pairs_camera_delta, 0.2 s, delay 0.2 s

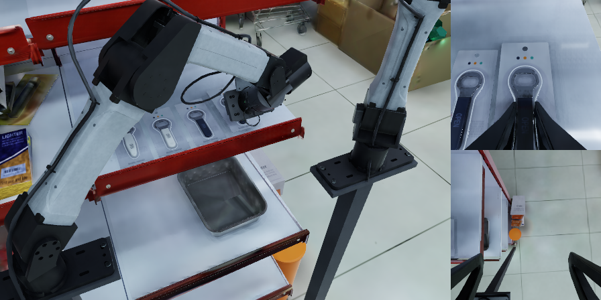R 332 -408 803, -18 34 92, 92 -28 29, 98. L 26 -101 888, -31 3 95, 91 -27 31, 22. Camera 915, 0 -72 -70

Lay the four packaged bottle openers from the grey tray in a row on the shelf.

R: position x=+0 y=+0 z=+0 | L: position x=+0 y=+8 z=+12 rotation rx=-1.6 ry=+0.3 rz=-0.3 grip=-13
